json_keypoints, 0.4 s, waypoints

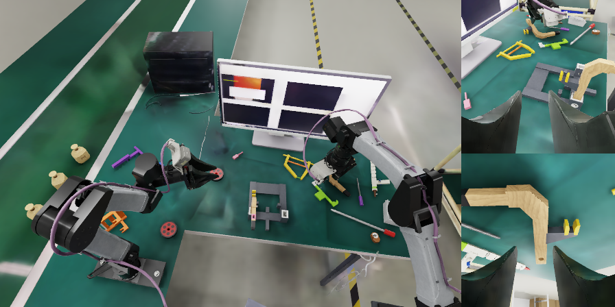R 472 -230 62, 9 -7 -99, 71 70 1, 39. L 290 212 191, 39 -92 7, -92 -39 1, 29. Camera -141 80 869, 60 11 -79, 18 -98 0
{"right": {"points": [461.3, -220.8, 180.9, 451.2, -250.3, 61.4, 493.0, -209.2, 62.1]}, "left": {"points": [242.5, 321.6, 183.1, 267.4, 202.0, 191.4, 312.2, 221.2, 190.8]}}

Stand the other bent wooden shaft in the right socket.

{"right": {"points": [461.9, -215.5, 177.1, 452.6, -246.1, 57.9, 493.0, -205.0, 58.1]}, "left": {"points": [243.9, 321.9, 183.0, 267.9, 202.2, 191.2, 312.6, 221.0, 191.2]}}
